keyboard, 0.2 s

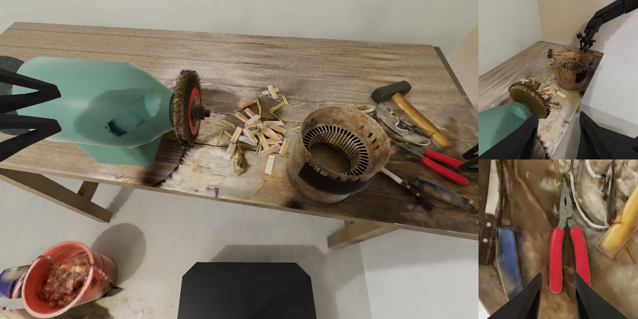R 486 396 223, -26 94 22, 62 -1 78, 33. L -193 154 148, 88 29 36, 37 5 -93, 45. Base. Camera 458, -1 87 50, 100 1 0

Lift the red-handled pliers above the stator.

R> f1 s1 L> x1
